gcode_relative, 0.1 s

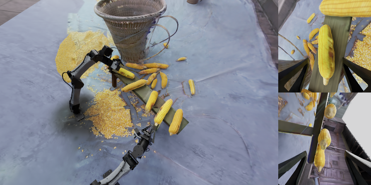R 406 -249 273, 93 36 2, -11 24 96, 95. L 495 304 315, 58 -39 -72, -81 -32 -48, 84. Camera 189 -399 1102, 32 44 -84, 81 -58 0

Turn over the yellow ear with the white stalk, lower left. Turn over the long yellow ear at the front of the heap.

T1 G91 G1 X6.8 Y3.4 Z-0.9 A0.0 B0.2 C0.1 S95.1
T2 G91 G1 X1.1 Y0.3 Z-1.4 A-0.6 B0.1 C-0.2 S83.4
